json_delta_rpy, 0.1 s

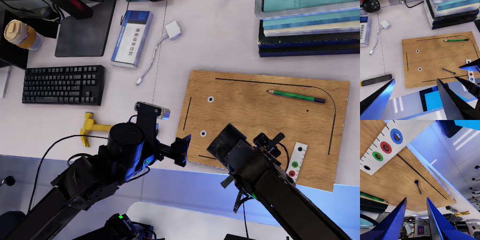R 241 8 73, 25 25 -94, -71 71 0, 41. L 262 173 173, 57 -13 -81, -22 -97 0, 88. Camera 156 -177 830, 18 44 -88, 14 -90 -42

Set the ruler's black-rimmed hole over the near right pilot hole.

{"right": {"position": {"x": 0.4, "y": 0.4, "z": -8.1}, "rotation": {"roll": 0.0, "pitch": -0.2, "yaw": 0.1}, "grip": 0.26}}
